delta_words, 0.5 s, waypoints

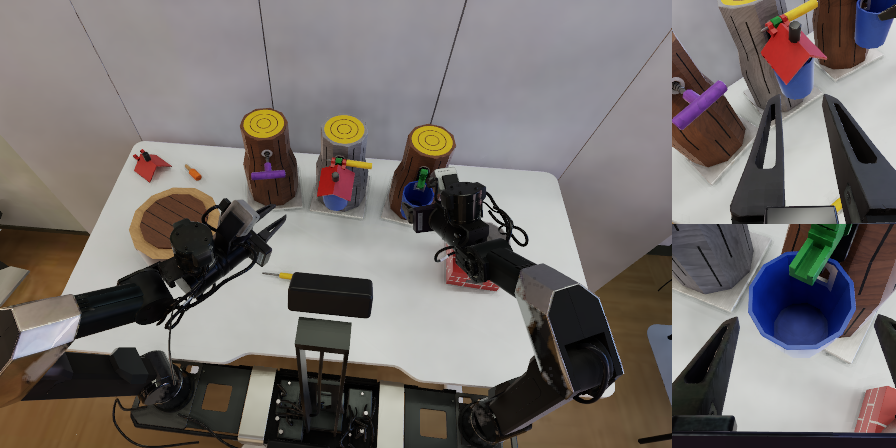R 207 698 519, -21 51 83, 97 2 23, 85. L -95 611 420, 62 16 77, 74 21 -64, 27. Camera 865, 2 83 55, 100 -3 0

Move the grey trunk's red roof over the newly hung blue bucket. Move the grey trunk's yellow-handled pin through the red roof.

R left 37 up 40 near 29 tipaway 10 ccw 25 tipright 16 close 35 L right 63 down 42 away 92 tipaway 7 cw 12 tipright 5 open 9
